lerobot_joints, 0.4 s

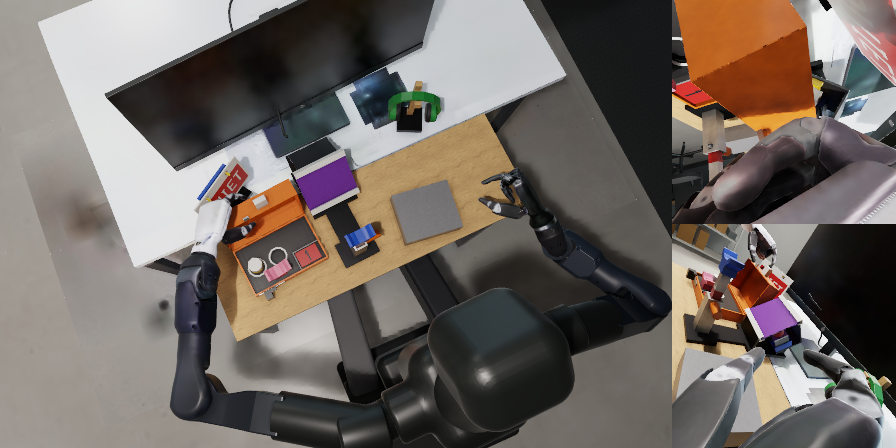R joints 13 -56 15 -21 9 -26 -32, 322 -276 217, 52 85 -8, 73 -40 55, 32, tips 16 92 171, 17 140 186, 0 92 117, -19 97 120, -36 104 117. L joints -53 64 -55 11 -19 -4 -10, 522 231 187, 3 -73 -68, 96 -16 22, 53, tips -5 85 166, -4 154 177, 10 97 113, 24 100 112, 41 104 109. Camera 177 167 1456, 18 -8 -98, -44 -90 0
{"right_j1.pos": 12.7, "right_j2.pos": -55.7, "right_j3.pos": 14.9, "right_j4.pos": -20.9, "right_j5.pos": 8.9, "right_j6.pos": -25.5, "right_j7.pos": -32.3, "right_grip.pos": 33, "right_thumb_x.pos": 16.1, "right_thumb_y.pos": 91.6, "right_thumb_z.pos": 171.2, "right_index_x.pos": 16.7, "right_index_y.pos": 139.8, "right_index_z.pos": 186.1, "right_middle_x.pos": -0.1, "right_middle_y.pos": 92.5, "right_middle_z.pos": 117.1, "right_ring_x.pos": -18.5, "right_ring_y.pos": 97.4, "right_ring_z.pos": 119.8, "right_little_x.pos": -35.9, "right_little_y.pos": 103.5, "right_little_z.pos": 116.9, "left_j1.pos": -52.6, "left_j2.pos": 63.8, "left_j3.pos": -54.8, "left_j4.pos": 10.8, "left_j5.pos": -18.8, "left_j6.pos": -3.7, "left_j7.pos": -10.2, "left_grip.pos": 55, "left_thumb_x.pos": -5.2, "left_thumb_y.pos": 84.9, "left_thumb_z.pos": 165.8, "left_index_x.pos": -3.8, "left_index_y.pos": 153.9, "left_index_z.pos": 176.8, "left_middle_x.pos": 9.7, "left_middle_y.pos": 97.0, "left_middle_z.pos": 112.7, "left_ring_x.pos": 24.4, "left_ring_y.pos": 100.1, "left_ring_z.pos": 112.2, "left_little_x.pos": 41.2, "left_little_y.pos": 103.8, "left_little_z.pos": 108.8}

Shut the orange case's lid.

{"right_j1.pos": 13.3, "right_j2.pos": -53.7, "right_j3.pos": 12.3, "right_j4.pos": -20.9, "right_j5.pos": 9.1, "right_j6.pos": -25.2, "right_j7.pos": -29.2, "right_grip.pos": 41, "right_thumb_x.pos": 16.0, "right_thumb_y.pos": 92.2, "right_thumb_z.pos": 171.0, "right_index_x.pos": 16.7, "right_index_y.pos": 139.1, "right_index_z.pos": 185.9, "right_middle_x.pos": 0.0, "right_middle_y.pos": 92.5, "right_middle_z.pos": 116.9, "right_ring_x.pos": -18.5, "right_ring_y.pos": 97.4, "right_ring_z.pos": 119.8, "right_little_x.pos": -35.9, "right_little_y.pos": 103.5, "right_little_z.pos": 116.9, "left_j1.pos": -52.8, "left_j2.pos": 63.5, "left_j3.pos": -54.9, "left_j4.pos": 11.4, "left_j5.pos": -18.6, "left_j6.pos": -4.3, "left_j7.pos": -10.4, "left_grip.pos": 62, "left_thumb_x.pos": -5.2, "left_thumb_y.pos": 85.1, "left_thumb_z.pos": 165.7, "left_index_x.pos": -3.8, "left_index_y.pos": 153.6, "left_index_z.pos": 176.8, "left_middle_x.pos": 9.6, "left_middle_y.pos": 97.0, "left_middle_z.pos": 112.7, "left_ring_x.pos": 24.4, "left_ring_y.pos": 100.1, "left_ring_z.pos": 112.2, "left_little_x.pos": 41.2, "left_little_y.pos": 103.9, "left_little_z.pos": 108.6}
